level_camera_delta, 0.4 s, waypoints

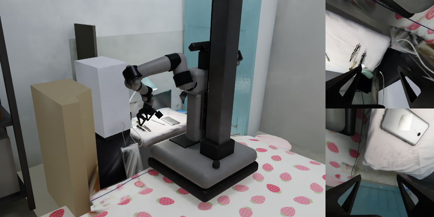R 196 701 2033, 0 100 0, -85 -1 52, 89. L -119 716 1710, -21 97 12, -43 2 -90, 89. Camera 894, 0 34 94, 100 0 0

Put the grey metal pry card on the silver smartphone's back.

done
